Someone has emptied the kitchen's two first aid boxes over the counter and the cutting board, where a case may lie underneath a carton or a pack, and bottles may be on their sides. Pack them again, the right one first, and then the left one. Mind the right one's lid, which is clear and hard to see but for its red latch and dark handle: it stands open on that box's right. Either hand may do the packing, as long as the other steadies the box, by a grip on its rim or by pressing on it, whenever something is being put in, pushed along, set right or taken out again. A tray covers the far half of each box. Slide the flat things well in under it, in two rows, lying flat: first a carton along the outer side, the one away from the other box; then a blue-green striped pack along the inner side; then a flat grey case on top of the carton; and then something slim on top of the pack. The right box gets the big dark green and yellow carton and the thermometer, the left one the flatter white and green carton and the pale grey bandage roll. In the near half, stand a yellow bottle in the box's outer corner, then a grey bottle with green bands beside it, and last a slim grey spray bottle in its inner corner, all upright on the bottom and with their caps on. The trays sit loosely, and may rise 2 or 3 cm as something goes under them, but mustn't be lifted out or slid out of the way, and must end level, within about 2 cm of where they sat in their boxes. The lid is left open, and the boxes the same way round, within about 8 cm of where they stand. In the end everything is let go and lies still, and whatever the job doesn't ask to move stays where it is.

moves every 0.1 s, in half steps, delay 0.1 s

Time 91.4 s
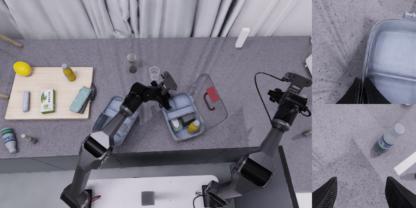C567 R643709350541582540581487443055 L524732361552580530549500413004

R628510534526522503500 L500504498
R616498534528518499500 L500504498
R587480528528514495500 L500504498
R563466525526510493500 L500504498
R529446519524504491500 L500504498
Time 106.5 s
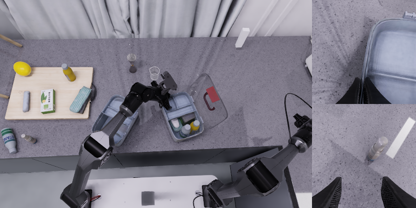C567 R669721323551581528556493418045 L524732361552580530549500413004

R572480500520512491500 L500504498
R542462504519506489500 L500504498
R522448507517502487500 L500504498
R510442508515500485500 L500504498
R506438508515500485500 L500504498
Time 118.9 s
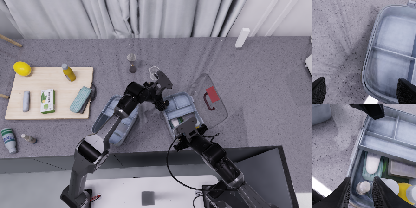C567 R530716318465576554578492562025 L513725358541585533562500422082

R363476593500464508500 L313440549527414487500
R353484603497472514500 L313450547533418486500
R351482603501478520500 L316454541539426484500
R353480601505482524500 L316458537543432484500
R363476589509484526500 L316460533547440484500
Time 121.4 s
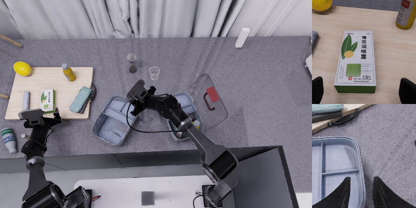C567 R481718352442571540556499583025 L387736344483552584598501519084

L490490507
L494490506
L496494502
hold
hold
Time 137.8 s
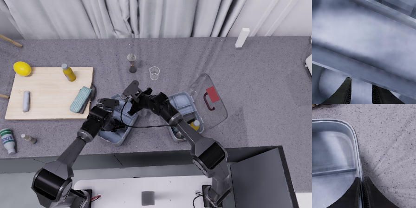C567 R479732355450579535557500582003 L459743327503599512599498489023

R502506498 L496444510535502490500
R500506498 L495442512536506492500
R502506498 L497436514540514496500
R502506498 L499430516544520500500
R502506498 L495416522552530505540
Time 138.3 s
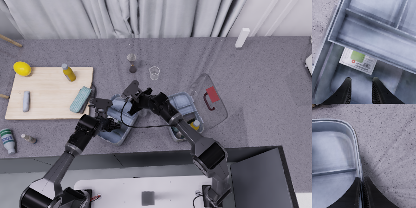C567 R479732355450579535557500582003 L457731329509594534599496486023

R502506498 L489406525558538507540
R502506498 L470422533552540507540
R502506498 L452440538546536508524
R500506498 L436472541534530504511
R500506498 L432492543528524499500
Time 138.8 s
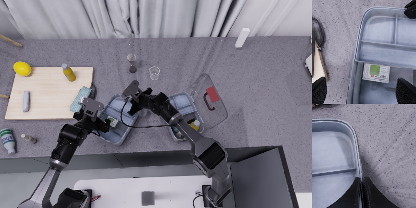C567 R479732355450579535557500582003 L449718332515581556593508464078

R502506498 L426510546522516491500
R502506498 L422518548523510487500
R502506498 L419524550523504481500
R502506498 L417532552523500477500
R502506498 L417534550525494473500
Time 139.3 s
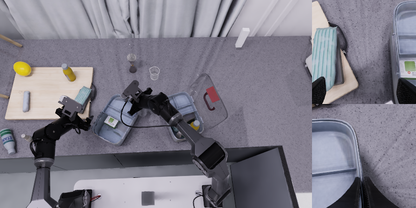C567 R479732355450579535557500582003 L431722337525574562589508455079

R500506498 L418534548527490471500
R500508498 L430524543525488473500
R502506498 L444518535523488475500
R502506498 L473506525517492479500
R502506498 L493498518511494483500
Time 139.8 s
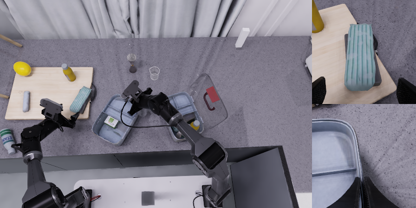C567 R479732355450579535557500582003 L414730343529562573592504460079

R502506498 L507492512507496484500
R502506498 L511492511505498486500
R502508498 L512492509505498486500
R500508498 L512492509505498486500
R500506498 L512494509503498488500
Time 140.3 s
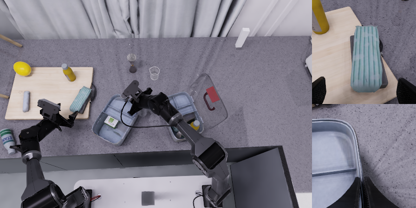C567 R479732355450579535557500582003 L413730344529559575592503462079

R502506498 L510496504502500490500
R502506498 L508496502500500494500
R502506498 L506498500
R502506498 L504498500
R502506498 L504498500
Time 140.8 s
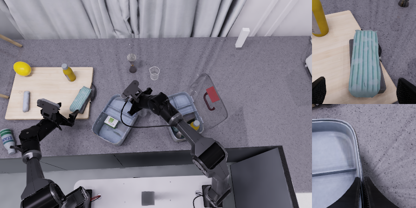C567 R479732355450579535557500582003 L414729345531557576593499463079

R502506498
R500506498 L511522515500504500500
R500506498 L517546527502506500500
R502506498 L518562535
R502506498 L514564535
R502506498 L507540522
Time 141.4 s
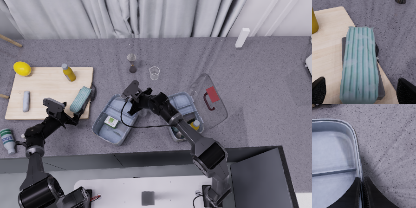C567 R479732355450579535557500582003 L417736349534557575592497460079

R500506498 L504518510
R500506498
R502506498
R502506498
R502506498
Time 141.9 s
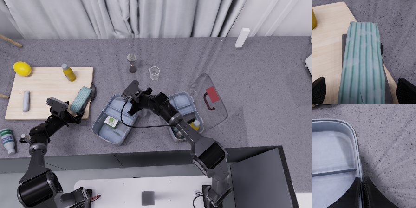C567 R479732355450579535557500582003 L418740351533556576592498462079

R502506498
R502506498
R500506498
R500506498
R502506498 L500498500500502502460
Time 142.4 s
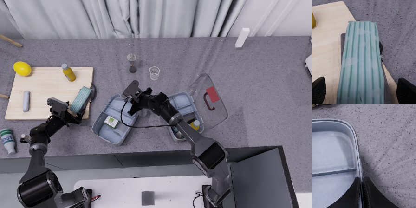C567 R479732355450579535557500582003 L418741351533557576592499461079

R502506498 L500498500500502502460
R502506498 L500498500500502502460
R502506498 L500496500502502500460
R502506498 L500496500502500500462
R502506498 L500496500500500500462
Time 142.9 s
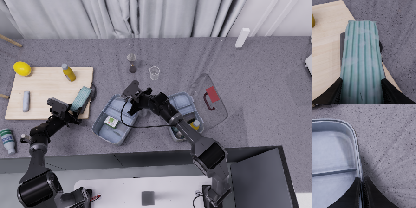C567 R479732355450579535557500582003 L418741351533557575592499460039

R502506498 L500496500500500500462
R500508498 L502470498
R500506498 L504446496500502502490
R502506498 L521420477494512506490
R502506498 L538408460488520509490
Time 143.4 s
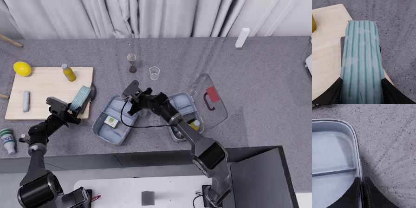C567 R479732355450579535557500582003 L418736350533558575591500459039

R502506498 L555412433475524515490
R500506498 L564422417465522518490
R500506498 L569434401459510520490
R502506498 L571442393459498522490
R502506498 L569456399469486520490
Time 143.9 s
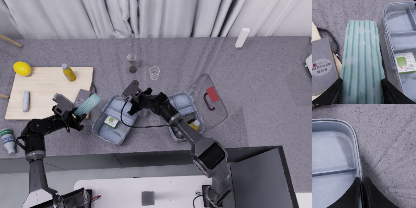C567 R479732355450579535557500582003 L433719333539576553581498442039

R502506498 L562464411481476519490
R502506498 L558478427491474512490
R502506498 L555486439500474508490
R502508498 L553496445504478502490
R500506498 L553506447504482498490
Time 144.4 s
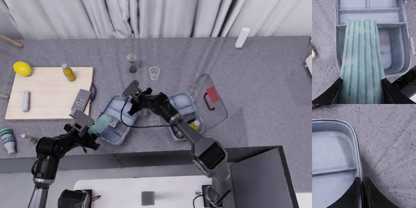C567 R479732355450579535557500582003 L449713311527586543586499449039

R500506498 L540508462504486498490
R502506498 L533508476504490498490
R502506498 L518506499504492500490
R502506498 L505506512506494502490
R502506498 L497506522506496504490
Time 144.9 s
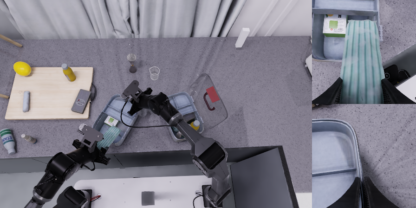C567 R479732355450579535557500582003 L457713300527586543588495453039

R502506498 L497506524506498506490
R502506498 L497504526508498506490
R500506498 L495504526508496506490
R500508498 L499504524506498506490
R502506498 L503502520
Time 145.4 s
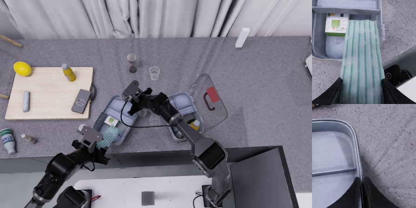C567 R479732355450579535557500582003 L456714300525586544589497454039

R502506498 L507498516
R502506498 L507496512
R500506498 L506494510506500496490
R502506498 L506494508
R502506498 L504496504
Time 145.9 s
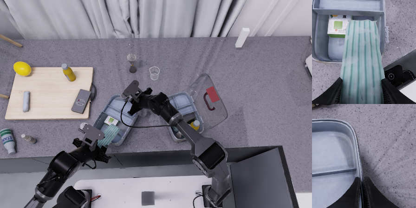C567 R479732355450579535557500582003 L456714302524586545589499454039

R502506498
R502508498
R500506498
R500506498
R502506498
R502506498
R502506498 L509518510490500506490
R502508498 L519538523481500511490
R502506498 L524552535479500511490
R500506498 L528560545479500511490
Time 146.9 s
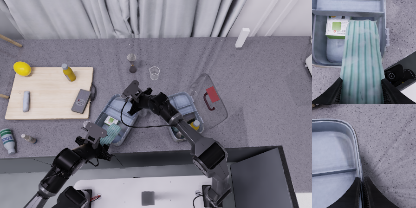C567 R479732355450579535557500582003 L458718304521589541589500454039

R500506498 L528558551488502505490
R502506498 L525554553496504500490
R502506498 L523550555504506492490
R502506498 L521550557511508489490
R502506498 L523546559515508481490
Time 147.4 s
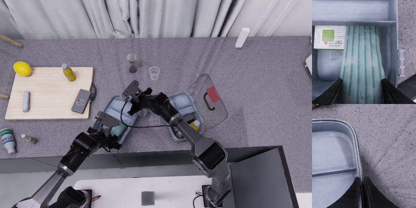C567 R479732355450579535557500582003 L463730315520591536588500453039

R502506498 L525542559517508475490
R502506498 L524532549511502471490
R500508498 L522522539507496470490
R500506498 L521512529500488468490
R502506498 L519510523496482464490
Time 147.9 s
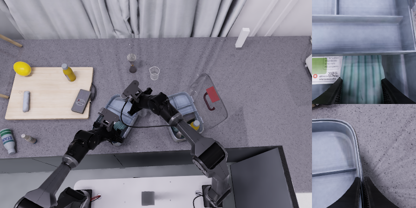C567 R479732355450579535557500582003 L468740326535584542586489451039

R502506498 L517506519494480464490
R502506498 L517504515492480466490
R502506498 L511496511495484476490
R502508498 L508492504497490484490
R502506498 L504490500498496490490
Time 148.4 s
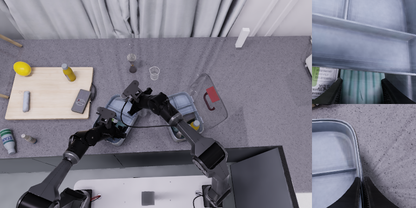C567 R479732355450579535557500582003 L470743328543579543588473461039

R502506498 L502490500498498494490
R500508498 L502490500498498494490
R500506498 L502488498498498494490
R502506498 L504490498498498494490
R502506498 L504490498
